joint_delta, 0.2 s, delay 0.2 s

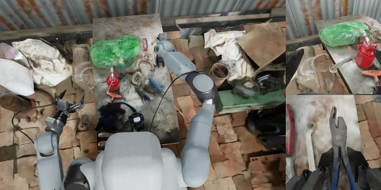R joints 24 72 -82 47 132 -30 31, 792 -170 35, 54 -2 -84, -3 -100 1, 22. L joints 99 -62 -72 -135 -37 35 27, 417 319 229, 92 -28 -27, -30 -95 -2, 101. Camera 8 -21 1276, 34 -2 -94, -3 -100 0

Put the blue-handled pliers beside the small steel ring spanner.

R490516479466502508474478
